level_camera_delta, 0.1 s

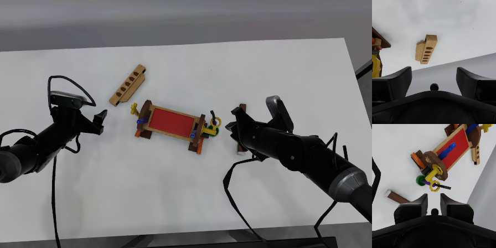R 122 597 180, -37 83 41, -50 -55 67, 21. L -274 654 261, 23 65 72, -93 -8 37, 69. Camera 774, 0 95 31, 100 0 0

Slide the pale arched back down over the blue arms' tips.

R502483490530472480506 L528543548510518482501
